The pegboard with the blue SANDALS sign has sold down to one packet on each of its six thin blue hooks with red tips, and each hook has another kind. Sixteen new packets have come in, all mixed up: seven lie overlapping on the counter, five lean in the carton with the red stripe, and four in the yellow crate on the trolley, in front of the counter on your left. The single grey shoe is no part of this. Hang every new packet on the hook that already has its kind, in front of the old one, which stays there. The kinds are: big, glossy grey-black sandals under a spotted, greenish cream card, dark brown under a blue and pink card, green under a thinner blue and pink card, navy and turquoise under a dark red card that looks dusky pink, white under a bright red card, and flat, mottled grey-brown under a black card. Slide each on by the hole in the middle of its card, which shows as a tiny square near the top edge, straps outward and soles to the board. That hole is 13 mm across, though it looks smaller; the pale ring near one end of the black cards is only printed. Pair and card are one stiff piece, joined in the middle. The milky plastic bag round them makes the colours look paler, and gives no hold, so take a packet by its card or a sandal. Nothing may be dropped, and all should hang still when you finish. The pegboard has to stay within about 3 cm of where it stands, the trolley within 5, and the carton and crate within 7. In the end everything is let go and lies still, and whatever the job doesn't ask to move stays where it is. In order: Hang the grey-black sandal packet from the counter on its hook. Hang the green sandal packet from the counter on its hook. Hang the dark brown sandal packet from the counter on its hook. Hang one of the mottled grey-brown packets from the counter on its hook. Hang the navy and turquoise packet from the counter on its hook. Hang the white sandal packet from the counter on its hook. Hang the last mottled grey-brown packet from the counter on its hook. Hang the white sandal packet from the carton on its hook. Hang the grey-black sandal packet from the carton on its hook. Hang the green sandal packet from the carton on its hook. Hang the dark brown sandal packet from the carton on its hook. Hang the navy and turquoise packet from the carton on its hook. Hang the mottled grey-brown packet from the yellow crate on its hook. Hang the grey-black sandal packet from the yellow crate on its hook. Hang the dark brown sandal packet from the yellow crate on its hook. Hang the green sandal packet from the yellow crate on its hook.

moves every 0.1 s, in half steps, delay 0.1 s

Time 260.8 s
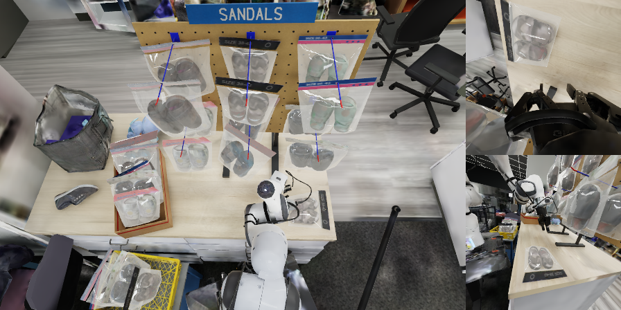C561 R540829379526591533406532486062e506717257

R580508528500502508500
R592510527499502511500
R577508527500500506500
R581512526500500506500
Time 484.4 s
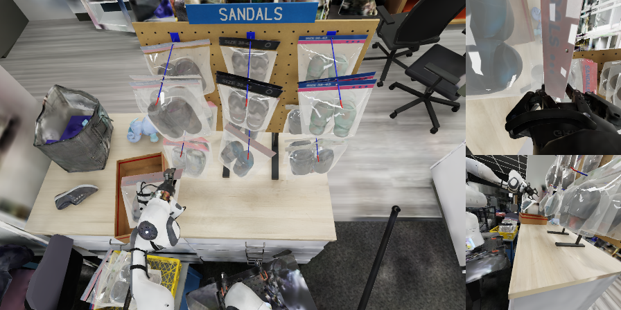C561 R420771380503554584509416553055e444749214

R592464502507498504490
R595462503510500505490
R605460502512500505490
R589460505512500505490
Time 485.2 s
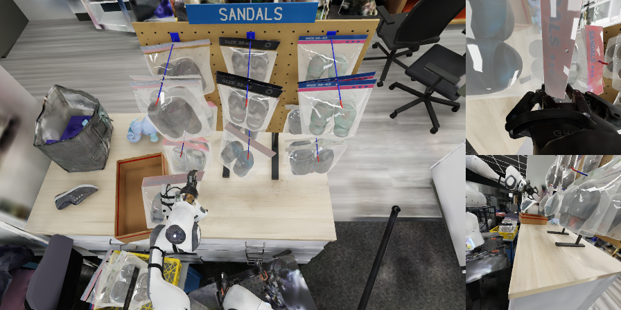C561 R445771377503552585514416552055e454742209

R594454501515504502490
R598452500515504502490
R610450496517506501490
R593450497515506500490
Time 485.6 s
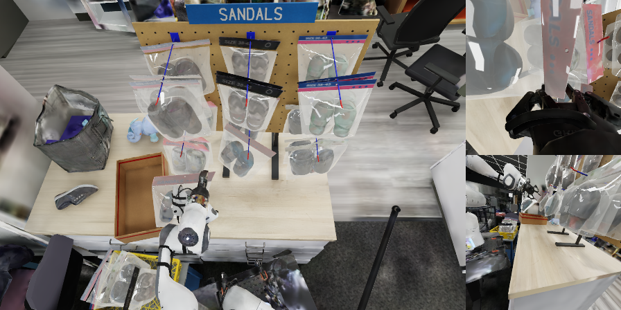C561 R455770376504550586516414549055e457740208

R595452497514506498490
R599452495516508497490
R611450494517510495490
R594452495515508495490
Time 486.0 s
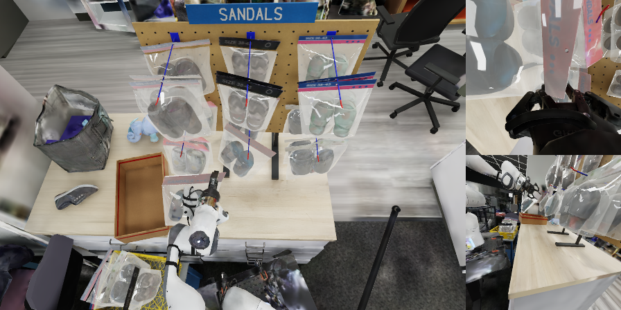C561 R466769375507548587517413546055e460739207

R598454492515508495490
R602454490515510493490
R611454488517512493490
R595456490515510493490
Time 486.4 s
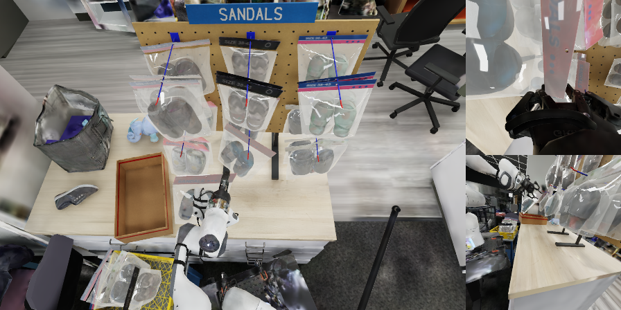C561 R478768374512545588518411543055e462738206

R599458489514510492490
R602458486516512489490
R612458485516512489490
R597460488514510490490
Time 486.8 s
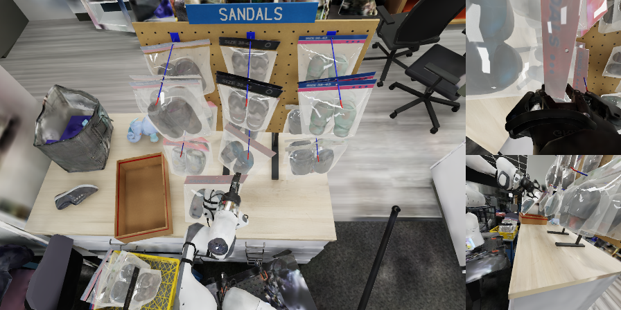C561 R490768372518542589517410539055e464737206

R599462489514512490490
R603464488515512487490
R611464488515514487490
R595466490513512488490
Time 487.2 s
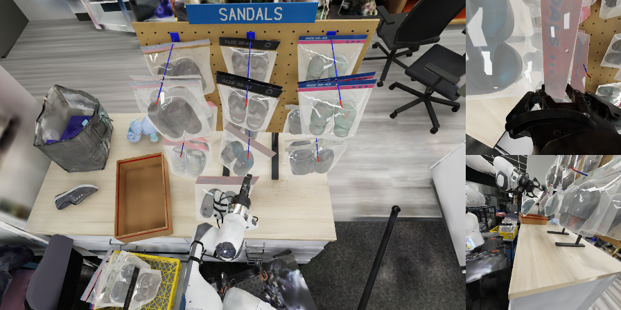C561 R502768370524538589515408536055e465735207

R586460495512510490490
R577454498511508488490
R575450498511508488490
R571452500511508488490
